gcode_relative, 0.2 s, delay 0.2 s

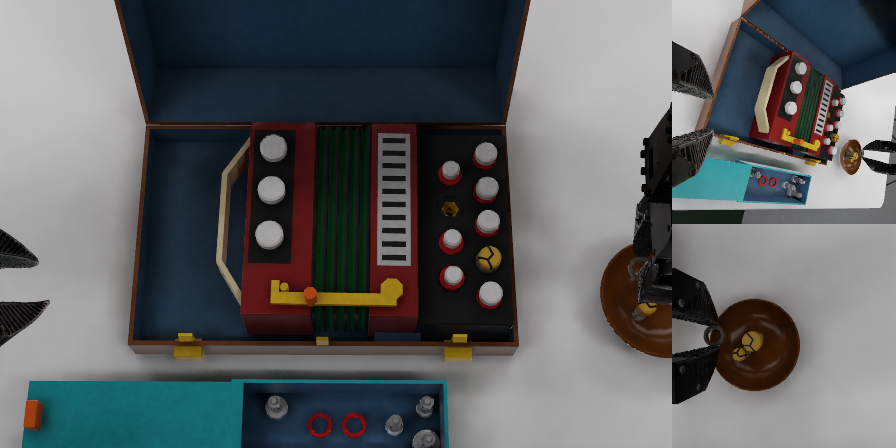R 428 -235 83, 0 -1 -100, -100 5 0, 20. L 375 243 155, 24 -69 -68, -94 -33 0, 30. Camera 159 0 861, 36 2 -93, 3 -100 -1

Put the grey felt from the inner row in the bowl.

T1 G91 G1 X-5.5 Y-12.5 Z-5.5 A-0.1 B-0.1 C-3.3 S15.4
